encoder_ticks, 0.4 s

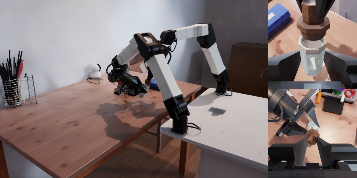R joints 60 124 114 -66 20 49, 284 83 147, 41 6 -91, 14 -99 0, 22. L joints -14 125 90 -71 52 -47, 317 84 73, -36 -73 -58, -74 60 -29, 37. Camera -343 1109 502, 55 -77 -33, -81 -58 1
2733,3454,3342,1301,2278,2611,22,1886,3471,3076,1237,2639,1514,37

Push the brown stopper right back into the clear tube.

2726,3461,3321,1330,2277,2603,0,1886,3471,3076,1237,2639,1514,0
